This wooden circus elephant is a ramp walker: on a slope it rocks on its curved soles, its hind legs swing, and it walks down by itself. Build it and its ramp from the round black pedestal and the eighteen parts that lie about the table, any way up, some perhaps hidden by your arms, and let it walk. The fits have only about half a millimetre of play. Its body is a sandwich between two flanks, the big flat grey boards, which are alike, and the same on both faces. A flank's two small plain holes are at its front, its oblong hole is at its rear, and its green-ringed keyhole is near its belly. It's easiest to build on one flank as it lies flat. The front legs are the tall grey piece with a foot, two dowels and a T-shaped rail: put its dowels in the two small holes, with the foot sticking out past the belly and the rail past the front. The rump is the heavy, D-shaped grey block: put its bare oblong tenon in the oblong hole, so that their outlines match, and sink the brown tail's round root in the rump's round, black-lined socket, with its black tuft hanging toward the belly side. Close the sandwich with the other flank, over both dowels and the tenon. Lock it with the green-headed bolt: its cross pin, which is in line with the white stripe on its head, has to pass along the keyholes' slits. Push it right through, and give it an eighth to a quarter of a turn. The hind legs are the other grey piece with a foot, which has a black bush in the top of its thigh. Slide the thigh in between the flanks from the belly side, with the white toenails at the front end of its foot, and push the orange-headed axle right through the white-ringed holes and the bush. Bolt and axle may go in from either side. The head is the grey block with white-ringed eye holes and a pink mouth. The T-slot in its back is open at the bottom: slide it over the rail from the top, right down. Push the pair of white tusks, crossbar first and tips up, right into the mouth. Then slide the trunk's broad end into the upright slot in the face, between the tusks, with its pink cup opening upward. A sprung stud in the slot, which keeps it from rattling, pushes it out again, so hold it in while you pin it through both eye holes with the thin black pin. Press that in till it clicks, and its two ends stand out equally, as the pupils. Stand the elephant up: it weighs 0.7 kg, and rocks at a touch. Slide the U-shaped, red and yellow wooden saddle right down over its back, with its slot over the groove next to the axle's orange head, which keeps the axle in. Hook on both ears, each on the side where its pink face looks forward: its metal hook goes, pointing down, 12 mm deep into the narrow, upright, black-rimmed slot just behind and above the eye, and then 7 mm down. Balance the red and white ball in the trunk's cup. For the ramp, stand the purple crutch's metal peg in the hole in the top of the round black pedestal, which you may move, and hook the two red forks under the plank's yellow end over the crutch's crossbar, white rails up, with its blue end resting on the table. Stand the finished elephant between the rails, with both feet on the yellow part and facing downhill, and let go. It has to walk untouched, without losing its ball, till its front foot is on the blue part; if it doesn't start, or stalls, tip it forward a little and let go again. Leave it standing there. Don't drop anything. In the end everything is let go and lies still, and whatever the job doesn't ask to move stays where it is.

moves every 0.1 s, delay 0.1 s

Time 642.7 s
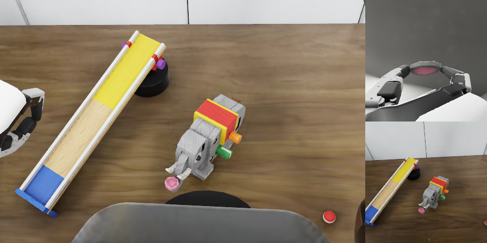C558 R550580362463407494520486597056e561679310 L433651347525587543545450574000e382670272

R508523516484494510490
R505525515484493510490
R503527513484492511490
R502528512484492511490e512505490
R500530511483493510490e519505489
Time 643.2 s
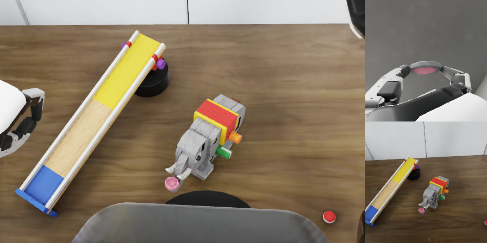C558 R553592369485403518505518598056e562682307 L433651347525587543545450574000e382670272

R496533511482493507490
R491535508483492507490
R489535506483491508490
R487536504483491508490e513506488
R487536502483491508490e519504487
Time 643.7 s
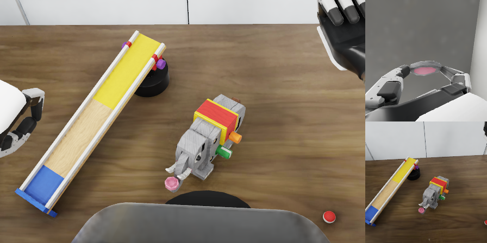C558 R549607374495410544486545588056e566684303 L433651347525587543545450574000e382670272

R491525501489494503490
R490525499490494502490
R486530498487493504490
R488526498489494504490e516501491
R487526496489493503490e518500490
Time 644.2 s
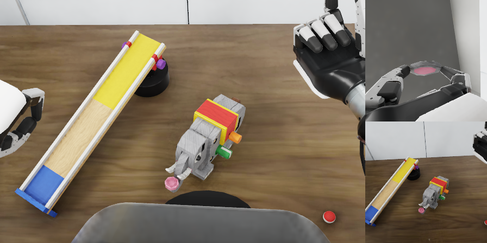C558 R544620374495421561472560575056e571686299 L433651347525587543545450574000e382670272

R485530494488492503490
R486526494490493503490
R485528493489493503490
R483530491487492503490e516498492
R484527490489493502490
